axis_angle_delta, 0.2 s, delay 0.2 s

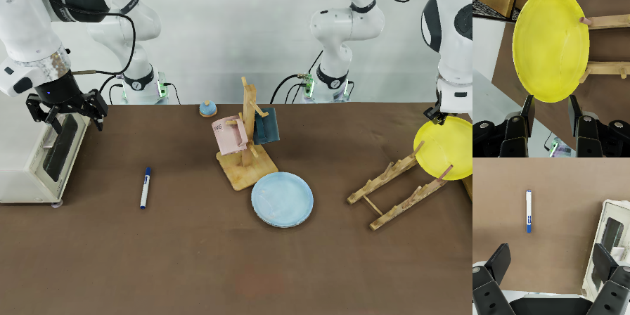R 558 -374 315, 3 1 -100, 7 -100 -1, 88. L 492 528 273, -19 40 -89, 39 -81 -45, 38. Camera 1066 -35 892, -59 2 -81, 3 100 1

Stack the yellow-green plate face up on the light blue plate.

left position: 1.7 3.6 -0.1; rotation: 0.85 0.44 0.27 7.6; gripper: 3.8
